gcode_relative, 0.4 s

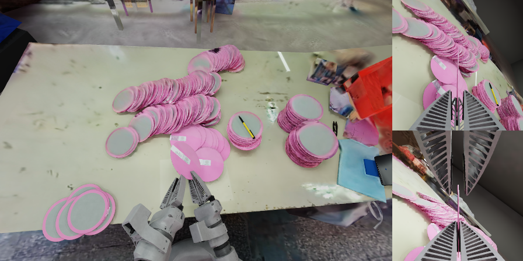R 636 -51 159, 96 26 5, 16 -72 68, 3. L 612 -3 215, 80 -33 -51, 15 -71 69, 21. Base. Camera 521 -37 777, 44 -8 -89, -14 -99 2

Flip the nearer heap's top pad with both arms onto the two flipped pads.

T1 G91 G1 X0.0 Y0.0 Z0.0 A0.0 B0.0 C0.0 S0.0
T2 G91 G1 X26.4 Y-10.0 Z-17.7 A0.4 B0.1 C0.1 S12.8
